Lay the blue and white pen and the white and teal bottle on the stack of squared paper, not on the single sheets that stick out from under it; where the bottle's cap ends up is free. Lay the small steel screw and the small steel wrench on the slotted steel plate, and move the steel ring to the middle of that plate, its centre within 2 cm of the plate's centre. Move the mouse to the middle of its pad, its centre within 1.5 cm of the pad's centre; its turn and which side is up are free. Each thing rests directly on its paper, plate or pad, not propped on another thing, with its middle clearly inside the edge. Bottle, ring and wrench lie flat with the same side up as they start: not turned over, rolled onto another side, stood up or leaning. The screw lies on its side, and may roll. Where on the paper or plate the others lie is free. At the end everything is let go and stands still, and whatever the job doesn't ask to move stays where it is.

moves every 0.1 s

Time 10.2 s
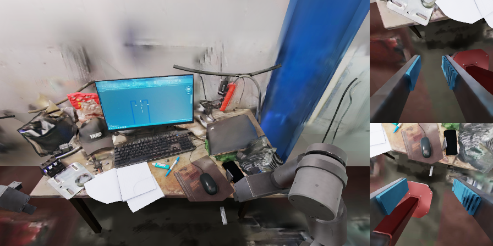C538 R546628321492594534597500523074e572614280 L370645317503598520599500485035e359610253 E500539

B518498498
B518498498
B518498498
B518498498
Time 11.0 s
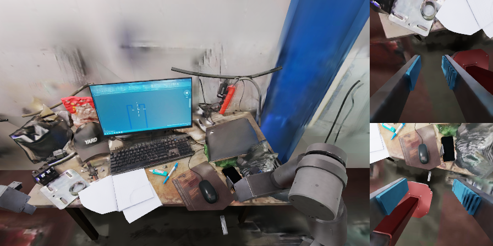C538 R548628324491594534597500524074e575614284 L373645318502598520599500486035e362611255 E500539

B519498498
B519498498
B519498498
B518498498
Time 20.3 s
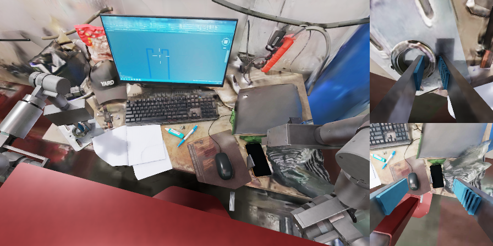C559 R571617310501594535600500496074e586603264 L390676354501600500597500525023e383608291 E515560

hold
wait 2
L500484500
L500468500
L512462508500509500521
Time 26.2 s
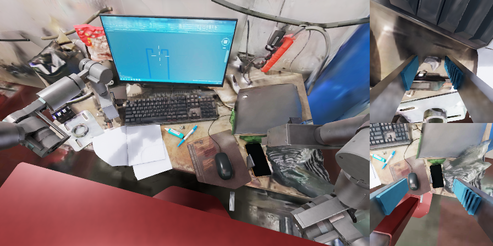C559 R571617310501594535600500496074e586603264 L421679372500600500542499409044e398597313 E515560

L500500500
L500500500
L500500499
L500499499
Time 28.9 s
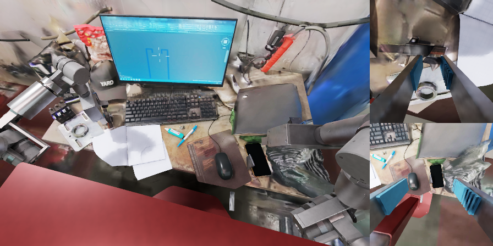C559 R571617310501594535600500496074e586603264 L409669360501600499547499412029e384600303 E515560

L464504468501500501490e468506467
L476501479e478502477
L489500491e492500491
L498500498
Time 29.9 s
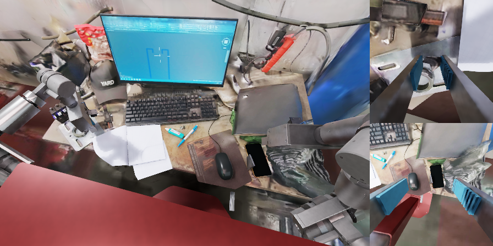C559 R571617310501594535600500496074e586603264 L400672353500600500547500412029e376602294 E515560

L500514500
L500514500
L500509500
L500504500
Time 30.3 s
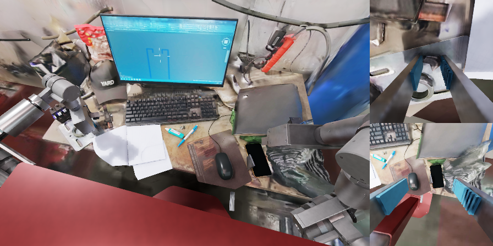C559 R571617310501594535600500496074e586603264 L400677353500600500547500412029e377603293 E515560

L500502500500501500514
L500501500500501500511
hold
hold
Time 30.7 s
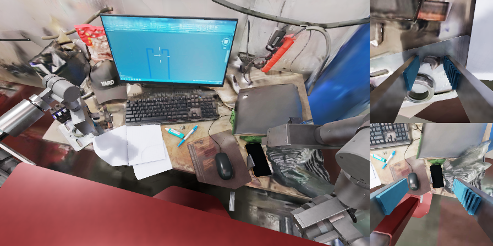C559 R571617310501594535600500496074e586603264 L400677353500600500546500411040e377603294 E515560

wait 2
L500488500
L500476500
L515465499500508500500
L531458499500516500500
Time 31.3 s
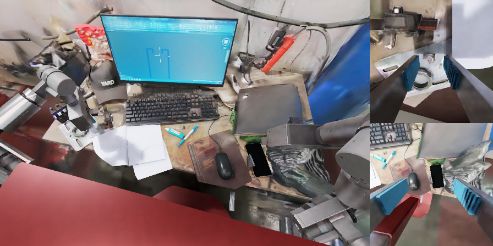C559 R571617310501594535600500496074e586603264 L405666352500600500539500408040e377601297 E515560

L541463498500519500500
L546468497500519500500
L548470497500520500500
L548470498500520500500
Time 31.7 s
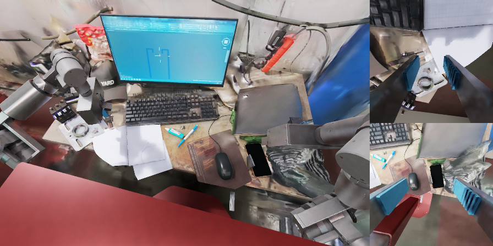C559 R571617310501594535600500496074e586603264 L424653351500600499511499401040e384598306 E515560

L528482499500511500500
L508494500
hold
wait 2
L504503500e502501500
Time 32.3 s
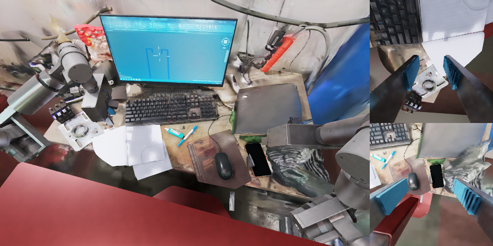C559 R571617310501594535600500496074e586603264 L429650351500600499505499400040e389597310 E515560

L516509501499502499500e511503502
L533517501497506498500e523506505
L548522500497509497500e535506507
L559525498497511497500e543506507
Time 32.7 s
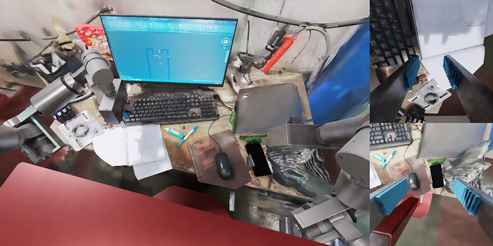C559 R571617310501594535600500496074e586603264 L444658351502600495495495400040e400599312 E515560

L566525496498513498500e550503507
L570523495499515499500e554499506
L569519494501517500500e555495504
L565513493503517500500e553492501
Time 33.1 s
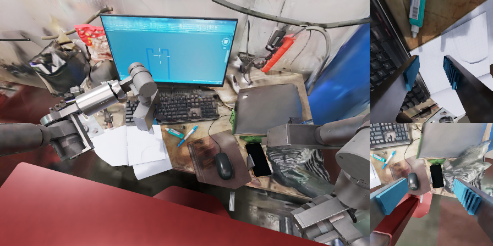C559 R571617310501594535600500496074e586603264 L472668349502600494472495404040e421598314 E515560

L558508494504516501500e548490499
L548504495504514501500e541488499
L536501497504511501500e530490498
L521500498502507501500e518494498
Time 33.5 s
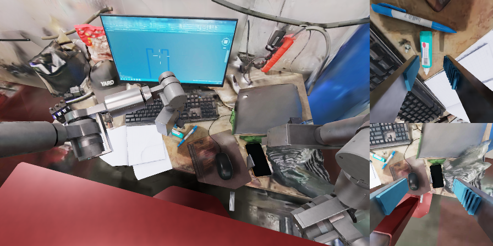C559 R571617310501594535600500496074e586603264 L490670347499600499455499411040e437595314 E515560

L508500500e507497499
hold
hold
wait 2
L501505503
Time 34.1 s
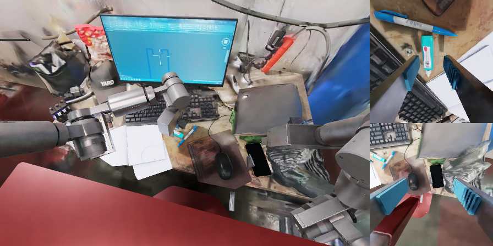C559 R571617310501594535600500496074e586603264 L491670348499600499454499411040e439594314 E515560

L501510506500499500500
L501507504
L501507501
L500512500
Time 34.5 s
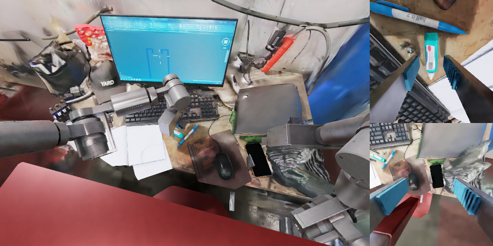C559 R571617310501594535600500496074e586603264 L492674350499600499455499411040e440593314 E515560

L500514500
L500511500
L500506500
L500504500
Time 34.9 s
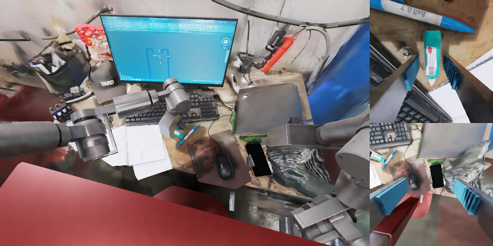C559 R571617310501594535600500496074e586603264 L492678350499600499455499411040e441593313 E515560

L500502500500500499470
L500500500500500499470
L500500500500500500488
L500500500500500500489
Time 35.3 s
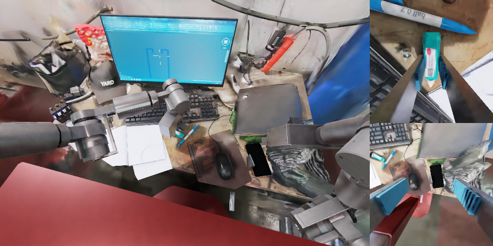C559 R571617310501594535600500496074e586603264 L492678350500600499455499411022e440594313 E515560

L500500500500500500489
hold
L500498500
L500496500
L500487500
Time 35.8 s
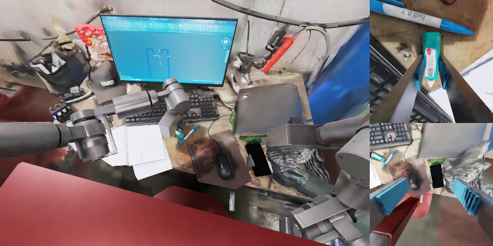C559 R571617310501594535600500496074e586603264 L492677349500600499454499411022e439594313 E515560

L500479500
L485469501500492500490
L470461501500483500490
L478477501500489501490
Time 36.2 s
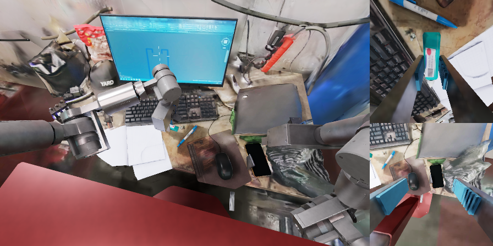C559 R571617310501594535600500496074e586603264 L485664350500600500467500405022e433595315 E515560

L494495500
hold
hold
hold
L492503500500496499490e493506497
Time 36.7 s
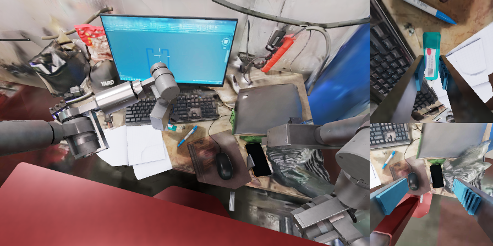C559 R571617310501594535600500496074e586603264 L484663350500600499469499405022e431596314 E515560

L472509500499484499490e477516492
L447515501498471500490e462525485
L432515501499465500490e453527479
L431511501501467501490e455523478
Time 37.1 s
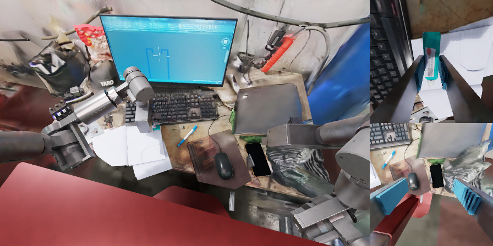C559 R571617310501594535600500496074e586603264 L462668350501600499511499401022e418604308 E515560

L451506501501478502490e470514484
L479503500500492501490e489505493
L496501500
hold
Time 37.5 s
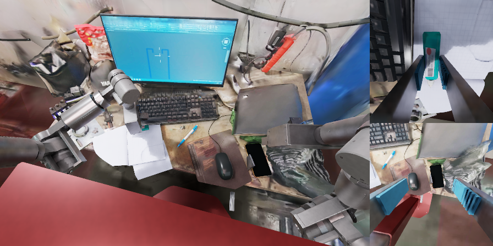C559 R571617310501594535600500496074e586603264 L453670350500600499524499403022e411607305 E515560

hold
hold
L500505500
L500511500
L500514500
